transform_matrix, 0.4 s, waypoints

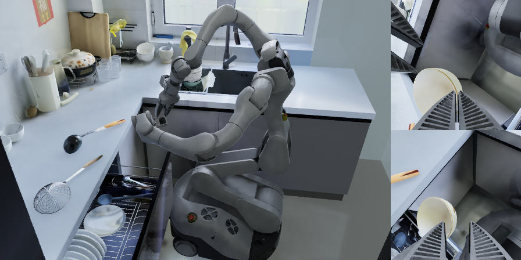R 366 50 91, 38 -13 -92, -67 -72 -18, 42. L 394 127 22, 20 -69 -69, -48 55 -69, 3. Base. Camera -248 1573 1109, 22 -79 -56, -96 -27 0
right matrix: 0.639 -0.667 0.383 0.366 -0.679 -0.723 -0.127 0.050 0.361 -0.179 -0.915 0.091; gripper: 0.042
left matrix: -0.854 -0.480 0.201 0.394 -0.470 0.546 -0.694 0.127 0.223 -0.687 -0.692 0.022; gripper: 0.003
base: 0.000 0.000 0.000

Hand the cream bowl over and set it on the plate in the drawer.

right matrix: 0.295 -0.881 0.370 0.368 -0.914 -0.374 -0.160 -0.085 0.279 -0.291 -0.915 0.118; gripper: 0.030
left matrix: -0.589 -0.749 0.305 0.353 -0.774 0.412 -0.481 0.254 0.235 -0.519 -0.822 -0.022; gripper: 0.000
